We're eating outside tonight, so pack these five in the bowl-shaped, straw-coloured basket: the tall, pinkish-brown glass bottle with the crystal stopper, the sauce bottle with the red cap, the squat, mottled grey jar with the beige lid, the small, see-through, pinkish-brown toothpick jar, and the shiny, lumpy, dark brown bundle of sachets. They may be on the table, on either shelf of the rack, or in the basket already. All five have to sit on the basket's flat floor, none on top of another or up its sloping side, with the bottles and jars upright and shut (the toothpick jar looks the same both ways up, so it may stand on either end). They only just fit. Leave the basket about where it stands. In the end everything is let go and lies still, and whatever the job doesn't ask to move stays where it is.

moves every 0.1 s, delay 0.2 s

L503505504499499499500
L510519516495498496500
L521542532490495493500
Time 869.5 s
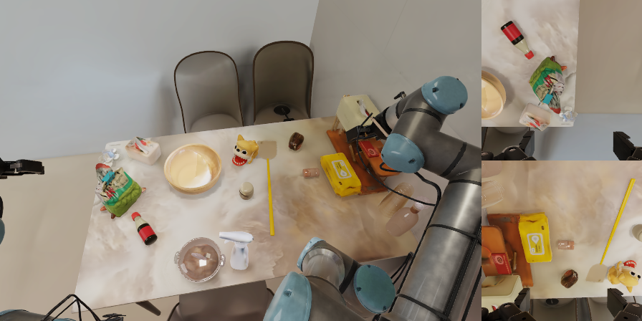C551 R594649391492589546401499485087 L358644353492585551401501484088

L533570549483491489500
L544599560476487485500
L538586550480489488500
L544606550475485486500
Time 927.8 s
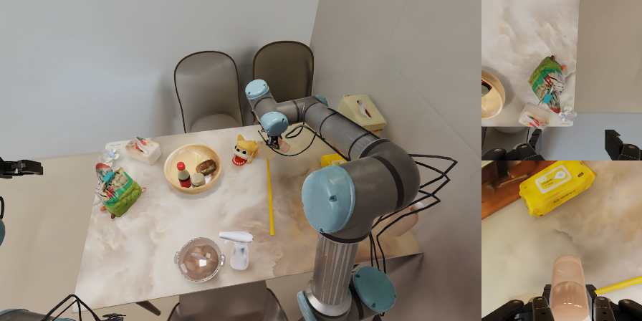C551 R537702437529595511468520407041 L358644353492585552401500484074

R469479504505505511490
R481487502503503506490
R490492501502501503490
R495495501
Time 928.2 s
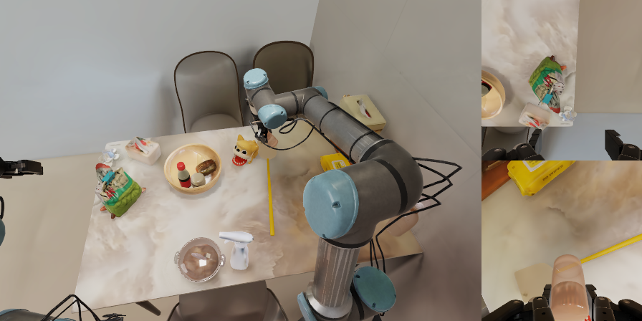C551 R528696438518597514460520410041 L358644353492585552401500484074

R497496501
R498497501
hold
hold
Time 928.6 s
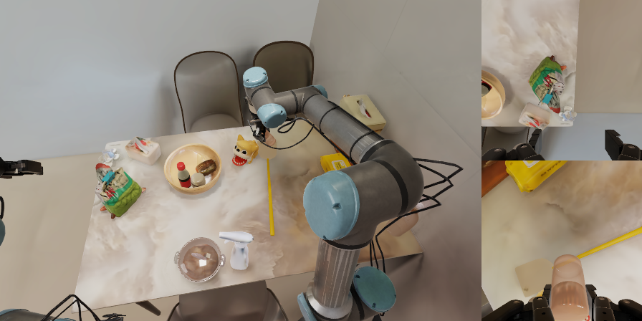C551 R526695438517597514460520411041 L358644353492585552401500484074

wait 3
R496503502501501501490
R482508508504504504490
R460516516508507509490
R433525524512510514490
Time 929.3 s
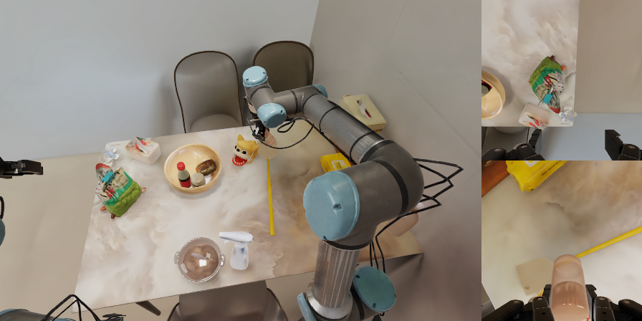C551 R526694438517597516459521411041 L358644353492585552401500484074

R407533529515514520490
R385538529517516526490
R405531522514513522490
R394531518514513526490
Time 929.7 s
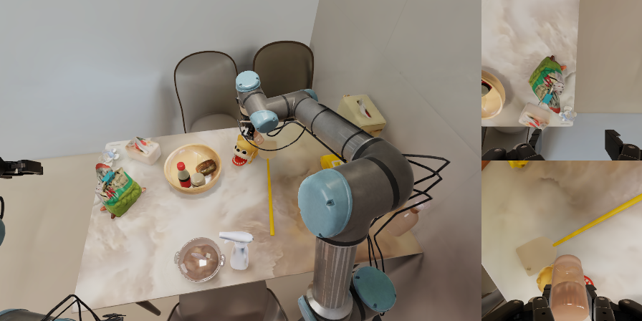C551 R509700444506597525449524418041 L358644353492585552401500484074

R386531511513513529490
R376532503512514533490
R401526499508511527490
R402525492506510527490
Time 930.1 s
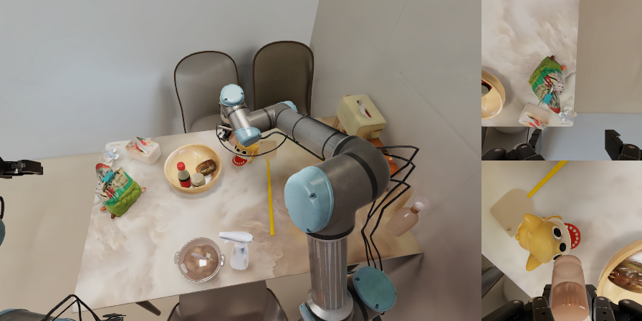C551 R482707449488592537434521427041 L358644353492585552401500484074

R410522487504508526490
R418520485503507524490
R433516486502505520490
R455511489501503513490
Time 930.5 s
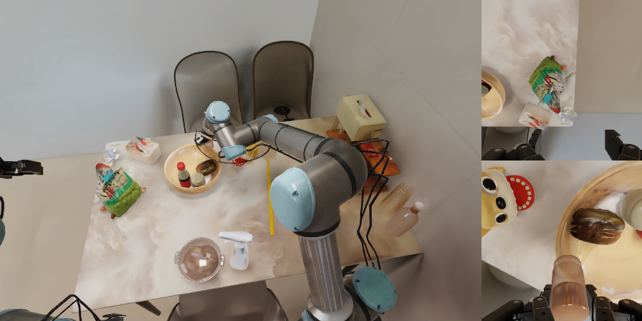C551 R459712447471585543425508434041 L358644353492585552401500484074

R473508492501502508490
R486505495500501504490
R493504497
R497504498
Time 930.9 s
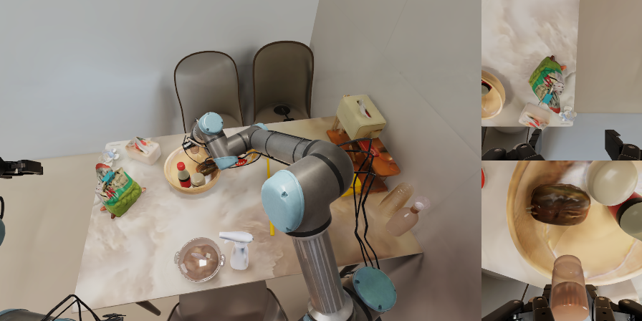C551 R448714444463581545423501436041 L358644353492585552401500484074

R499504499
R500504499
R500503500
R501502500
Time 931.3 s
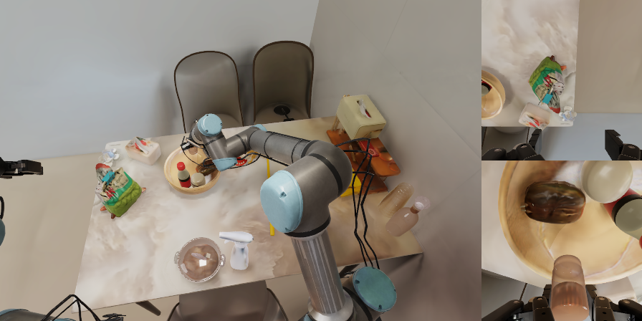C551 R447715444463581545423500436041 L358644353492585552401500484074

hold
hold
hold
hold
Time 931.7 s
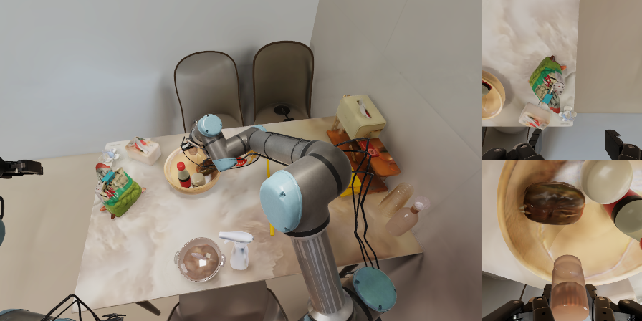C551 R448715444463581545423500436041 L358644353492585552401500484074

R501505501
R502511502
R502514502
R502518502
R502520502
R502519502
R501521502
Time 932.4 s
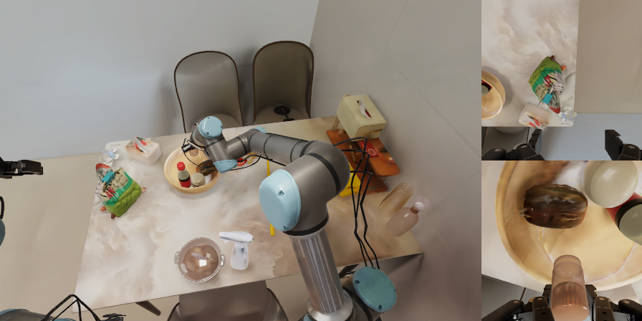C551 R448719444463581545423500436041 L358644353492585552401500484074

R501522501
R500523501
R500522501
R500523501
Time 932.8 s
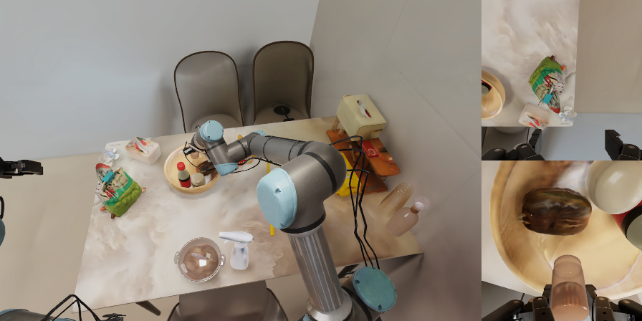C551 R448724444463581545423500436041 L358644353492585552401500484074

R500523501
R500524500
R500523500
R500524500
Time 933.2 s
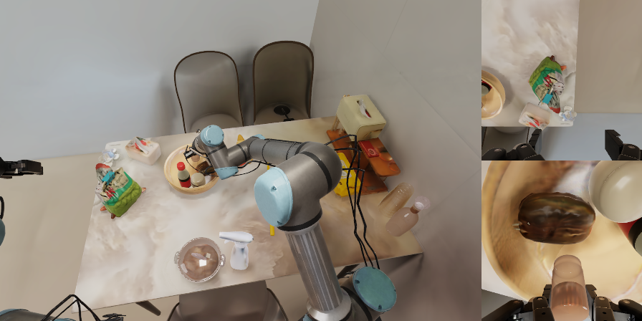C551 R448730445463581545423500436041 L358644353492585552401500484074

R500524500
R500524500
R500523500
R500520500
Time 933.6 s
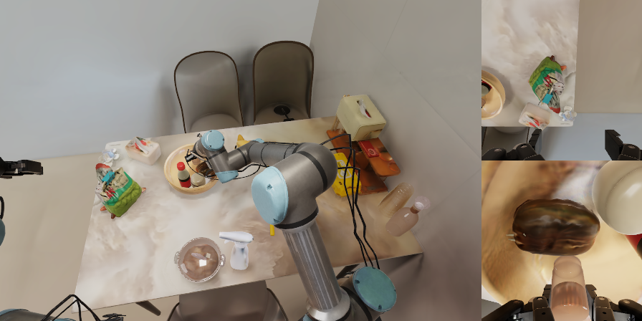C551 R449735444463581545423500436041 L358644353492585552401500484074

R500518501
R500514501
R500511501
R500507500500500500514
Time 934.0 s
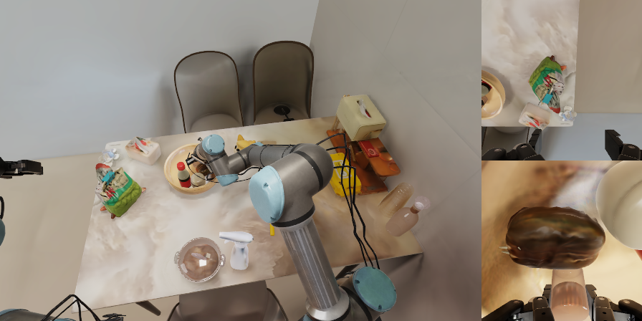C551 R449740444463581545423500436041 L358644353492585552401500484074

R500504500500500500512
R500502500500500500512
R500501500500500500512
R499501500500500500512
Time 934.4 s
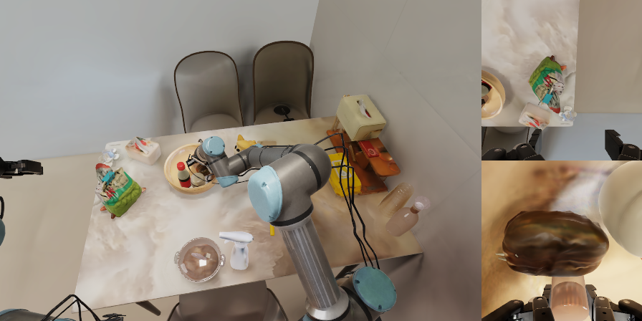C551 R449742444463581545423500436041 L358644353492585552401500484074

R499500500
R499500500
hold
hold
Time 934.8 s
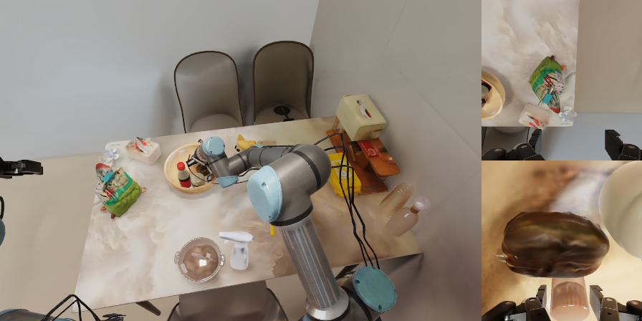C551 R449742444463581545423500436053 L358644353492585552401500484074

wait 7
R503492498
R505484495
R508466492
R510452489
R508440491500500500513
R507432494500500500513
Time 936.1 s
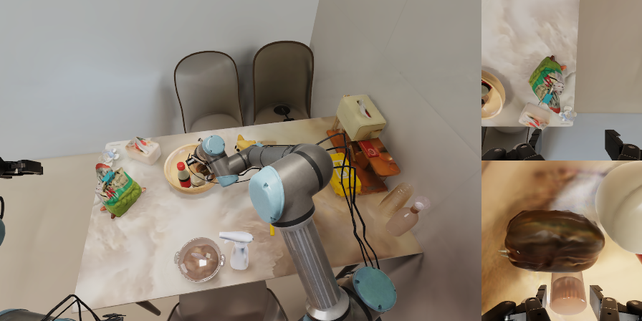C551 R449737443463581545423500436053 L358644353492585552401500484074

R504446496500500500513
R503462498500500500513
R501476500501500501506
R501487500
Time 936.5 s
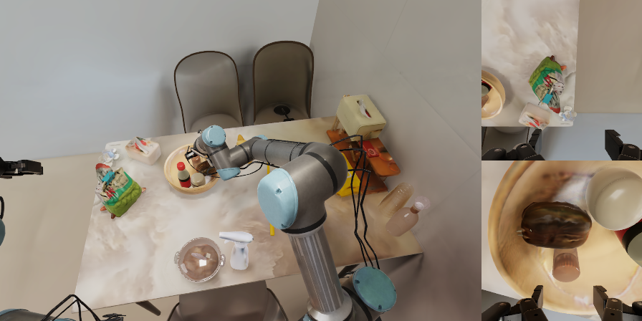C551 R451723441463581545423500436066 L358644353492585552401500484074

R501493501
R501496501
hold
hold
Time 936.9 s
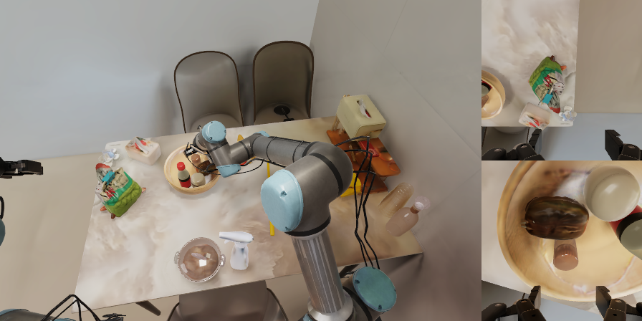C551 R451720442462581545423500436066 L358644353492585552401500484074

R500502500
R500503499
R500502499
R500502499
R500502500
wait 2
R506501502499502499500
R525499508499507499500
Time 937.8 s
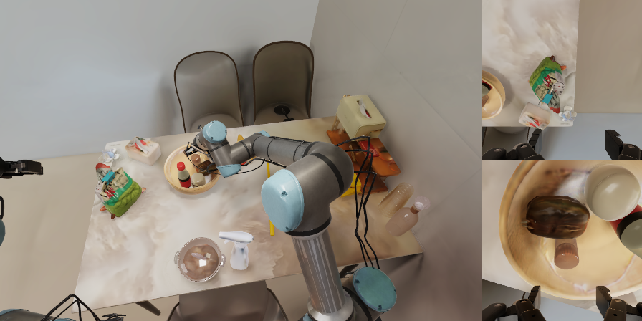C551 R451720442462581545423500436066 L358644353492585552401500484074

R554498517498516498500
R591495525498527497500
R629492529498538496500
R611493524498533496500
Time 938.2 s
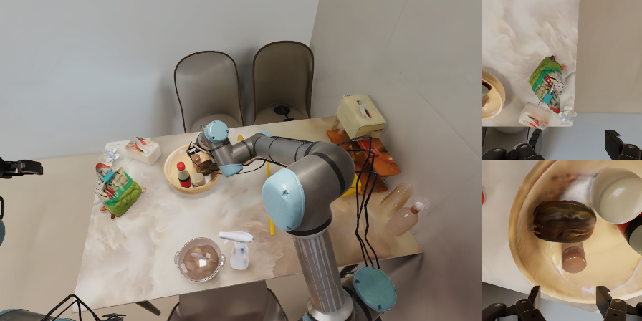C551 R459721444467582547418500442066 L358644353492585552401500484074

R639491520499541495500
R605493513499531496500
R638491507500540496500
R607492503501531497500
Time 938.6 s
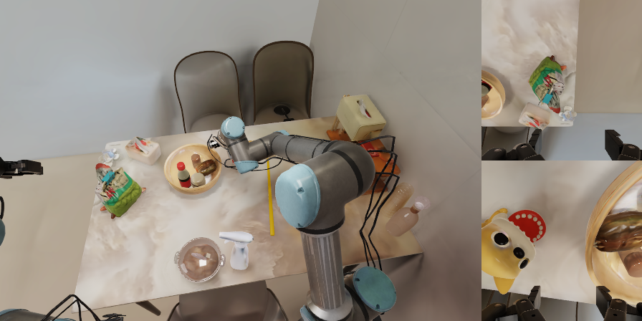C551 R488719451486584553405503470066 L358644353492585552401500484074

R645489493502542496500
R613491492502533496500
R650488478503545495500
R616490480503535496500
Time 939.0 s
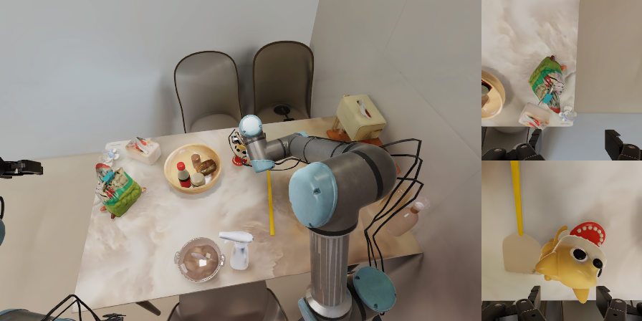C551 R518718451505583555400506500066 L358644353492585552401500484074

R651487462505546494500
R616489467504536495500
R646486445506546492500
R611489454505536494500
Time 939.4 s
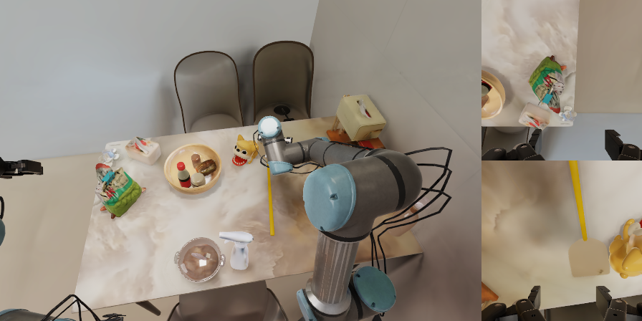C551 R550715446526581552406510533066 L358644353492585552401500484074

R637486431508545491500
R604488444506535493500
R624485420509543490500
R593488436507533492500
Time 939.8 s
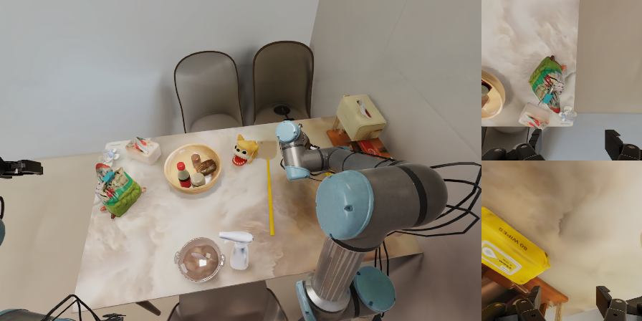C551 R581713434548577543423513563066 L358644353492585552401500484074

R608485412510541489500
R581488430508531491500
R591485409510538488500
R593484393511541485500
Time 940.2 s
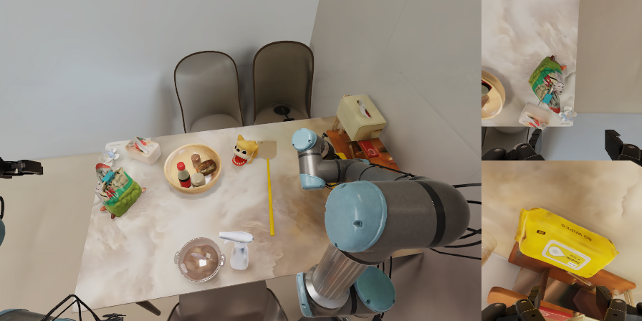C551 R606710416565570530447513584066 L358644353492585552401500484074

R574486411509534488500
R571485401510535486500
R562486400510534485500
R555486401510532485500
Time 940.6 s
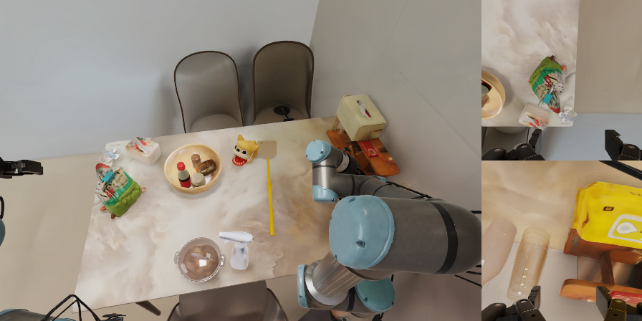C551 R626707395578561514476509597066 L358644353492585552401500484074

R545487410509528486500
R532490430507522488500
R520493453505514492500
R511496472503508495500
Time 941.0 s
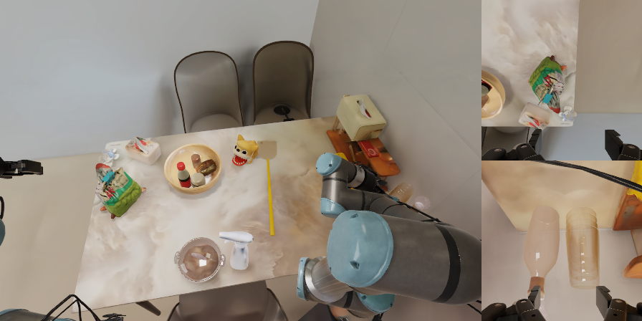C551 R639703372586551497502503600066 L358644353492585552401500484074

R505498486502504497500
R503498493
R501499497
R501499498
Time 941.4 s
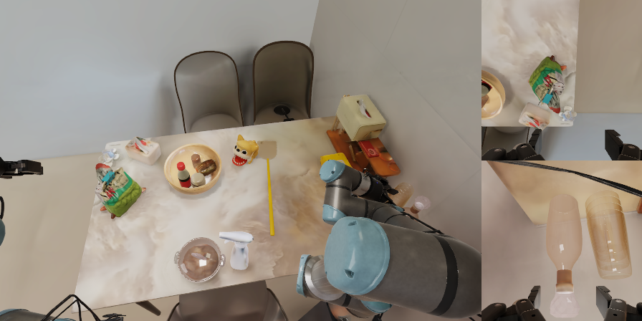C551 R642703366588547492509500600066 L358644353492585552401500484074

hold
hold
hold
hold
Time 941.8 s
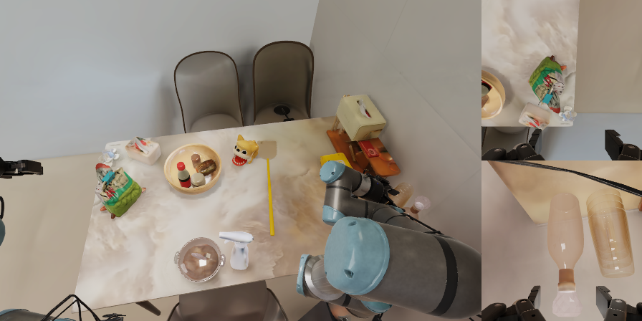C551 R642702365588547492509500600066 L358644353492585552401500484074

hold
R505502500
R511505500
R516508499
R518509499
R520510499
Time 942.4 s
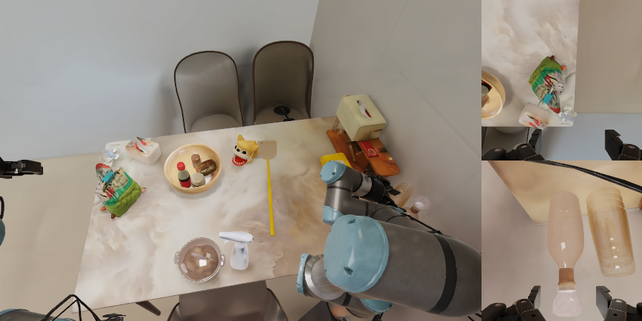C551 R643703365588547492509499600066 L358644353492585552401500484074

R521510499
R522510499
R521510498
R521511498
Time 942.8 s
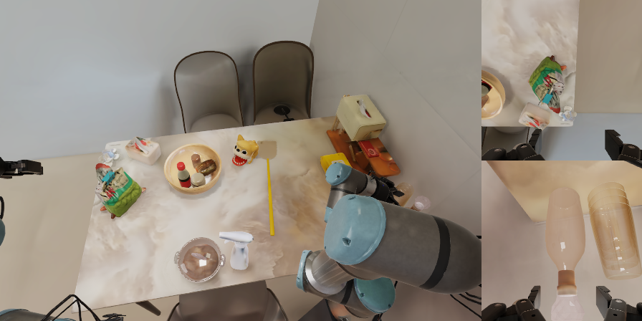C551 R648705365588547492509499600066 L358644353492585552401500484074

R521511498
R521512498
R522512498
R522512498
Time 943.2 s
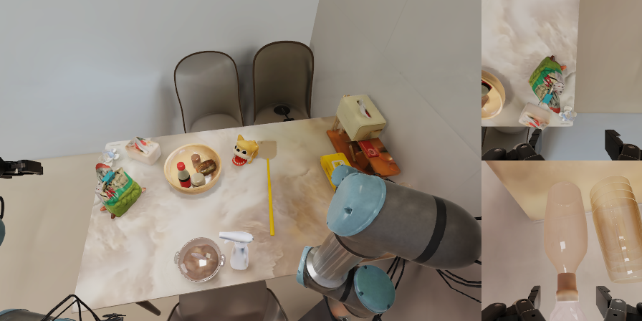C551 R653707365588547492509499600066 L358644353492585552401500484074

R522512498
R519511498
R516510498
R513508498499500501460
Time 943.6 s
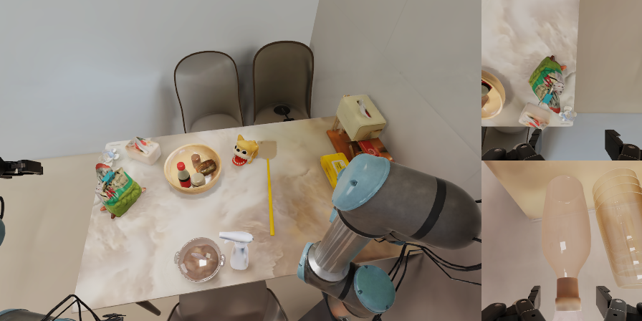C551 R659710364588547492509499600066 L358644353492585552401500484074

R510506499499500501460
R506505499499500501460
R504503500
R502502500500500500460
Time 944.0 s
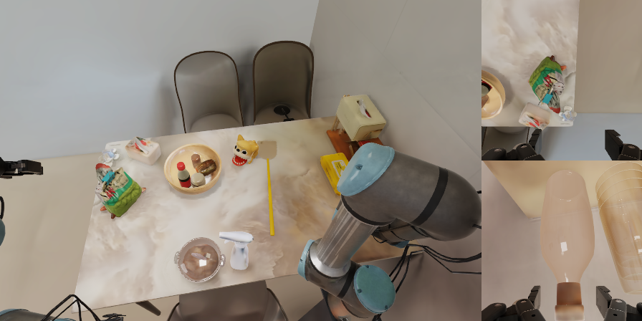C551 R662712364588547492509500600057 L358644353492585552401500484074

R501501501500500500460
R501501501500500500470
R500501501500500500470
R500501501500500500470
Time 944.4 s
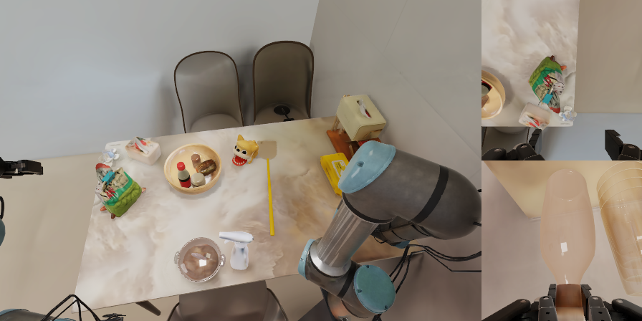C551 R662712364588547492509500600031 L358644353492585552401500484074

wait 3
R500493500
R500486500
R500464500
R500444500
R500428501
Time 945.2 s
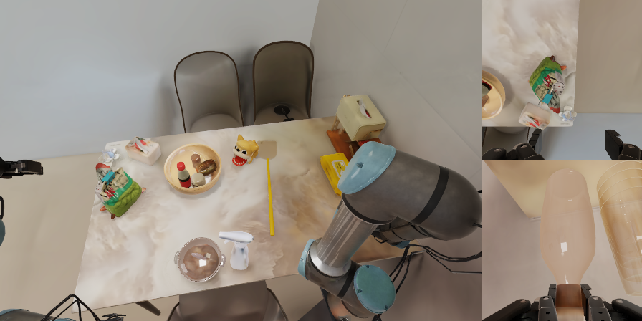C551 R662710364588547492509501600031 L358644353492585552401500484074

R500418500
R499412500
R499409499
R499430499
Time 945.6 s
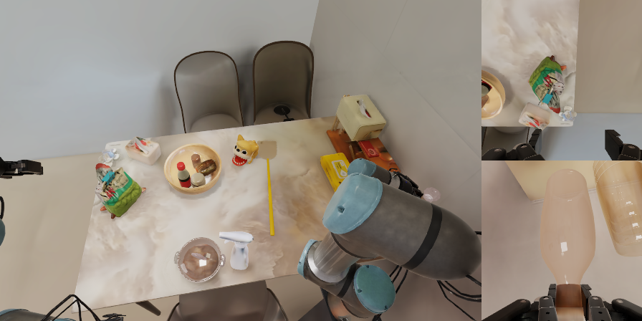C551 R662694364588547492509501600031 L358644353492585552401500484074

R499429498
R499428499
R499421499
R499414499
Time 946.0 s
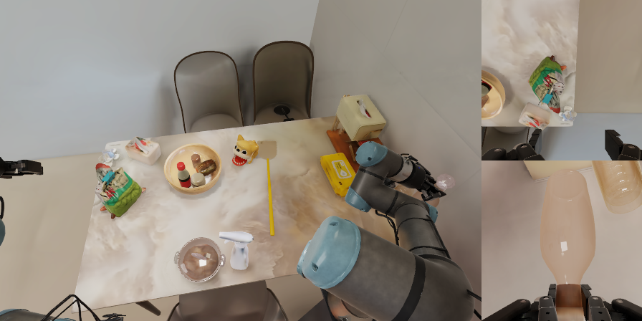C551 R662676364588547492509500600031 L358644353492585552401500484074

R499432499
R499452499
R499471499
R499485499
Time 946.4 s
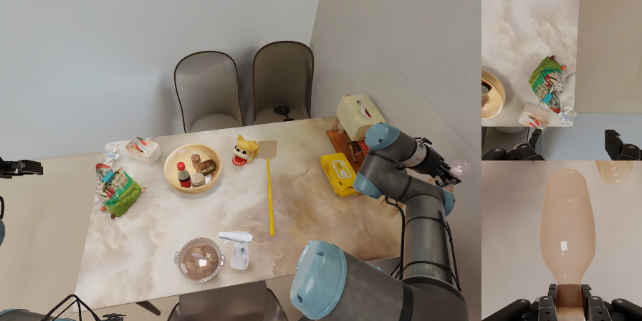C551 R662659364588547492509500600031 L358644353492585552401500484074

R499492499
R499495499
R499497500
hold
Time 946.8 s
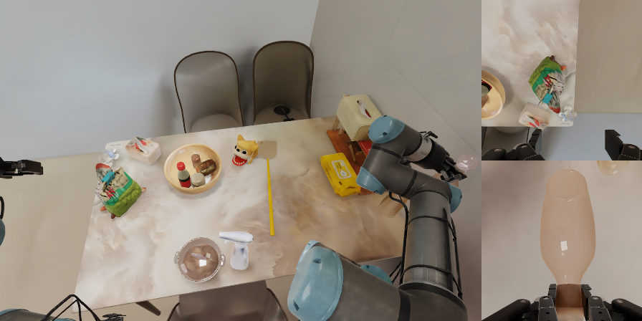C551 R662655364588547492509500600031 L358644353492585552401500484074

hold
hold
hold
hold
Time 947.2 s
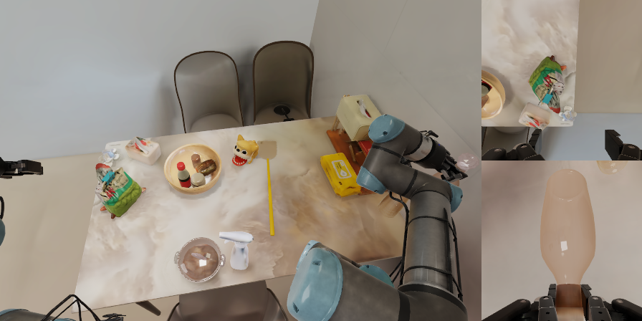C551 R662655364588547492509500600031 L358644353492585552401500484074

R499502507500498501490
R494503527500492503490
R483506559500482505490
R467509598499469508490
R442513637499456510490
R448512617499462509490
R419515641498453510490
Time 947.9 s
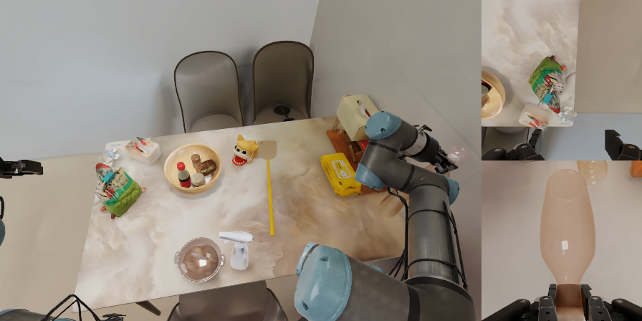C551 R657656380586551507492500600031 L358644353492585552401500484074

R434511605499465507490
R398514630498453508490
R417511599499463505490
R371516625499450506490
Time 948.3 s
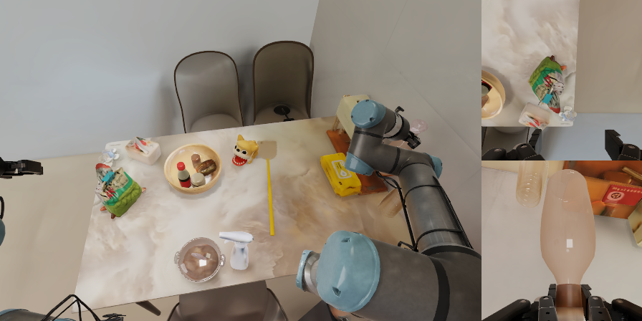C551 R640659410574557534458500591031 L358644353492585552401500484074

R395512595499460504490
R418509570499470503490
R373514585500458503490
R398511564500467502490
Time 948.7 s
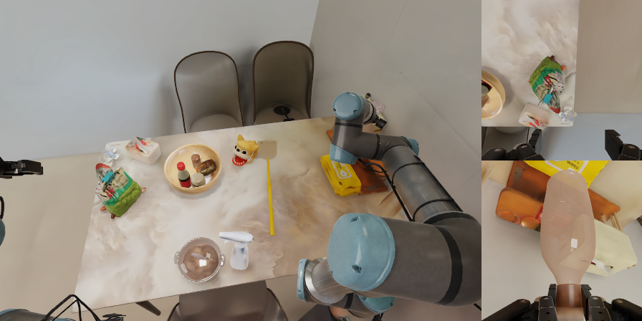C551 R615663436555561557429498571031 L358644353492585552401500484074

R332517583501449503490
R363514563501459502490
R392511546501469502490
R344515546502457501490
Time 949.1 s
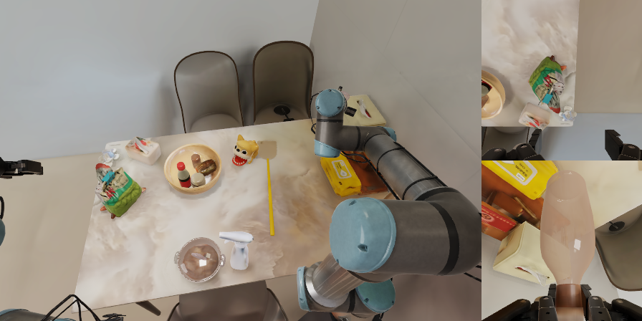C551 R585666453533562572410496544031 L358644353492585552401500484074

R376512532502466501490
R399510524502473501490
R347515519503459501490
R377512513503468500490
